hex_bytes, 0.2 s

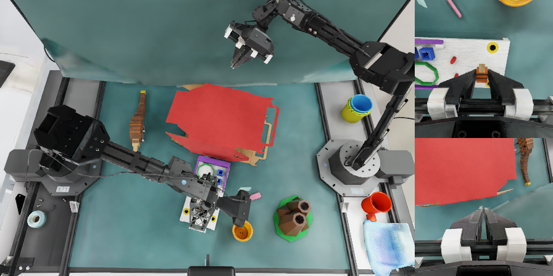R 80 674 568, -48 84 -25, -86 -39 34, 0. L -17 839 157, 0 100 0, -24 0 -97, 17. Camera 906, -1 91 42, 100 1 0

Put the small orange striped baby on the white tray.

800800800800800800FFF7F8807852800800800F6B
